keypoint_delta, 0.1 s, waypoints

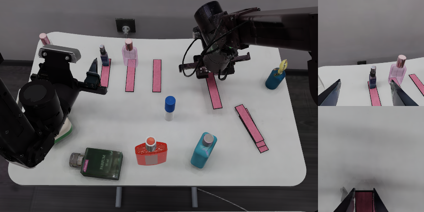R 139 646 428, 1 97 26, 99 -5 14, 23. L -178 555 402, 20 17 96, 98 -1 -21, 65. Camera 691, 1 89 45, 100 -1 0

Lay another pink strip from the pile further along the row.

R463503531510500503498499501 L499500500504500499496500501
